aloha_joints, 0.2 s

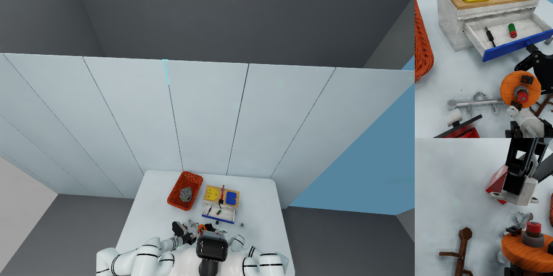R joints 8 110 -147 -92 -166 -30 -229, 249 21 56, 36 57 -74, 84 14 52, 30. L joints 4 -81 151 120 -8 -32 -36, 186 103 103, 35 -50 -79, -62 -76 20, 35. Camera -67 14 1340, 68 2 -73, 5 -100 2
[0.063, -1.413, 2.644, 2.103, -0.148, -0.559, -0.622, 0.56, 0.135, 1.918, -2.564, -1.607, -2.894, -0.531, -3.998, 0.48]

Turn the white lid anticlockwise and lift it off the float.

[-0.088, -1.506, 2.638, 2.182, -0.233, -0.922, -0.662, 0.00, 0.136, 1.918, -2.564, -1.607, -2.894, -0.531, -3.998, 0.01]
